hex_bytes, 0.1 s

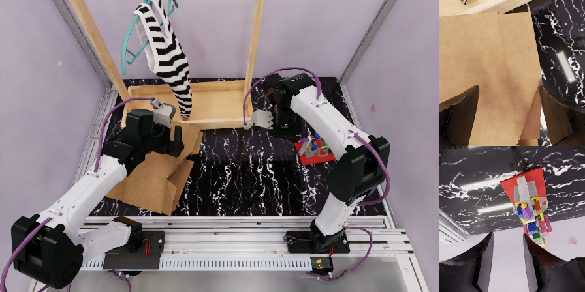R 243 662 422, 17 98 7, 16 -10 98, 36. L -174 685 421, 37 62 69, 91 -8 -41, 77. Camera 853, -1 86 51, 100 2 0

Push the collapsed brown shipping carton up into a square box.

87179C7FE82485485995A7F977781A85E7BF7CB1CA
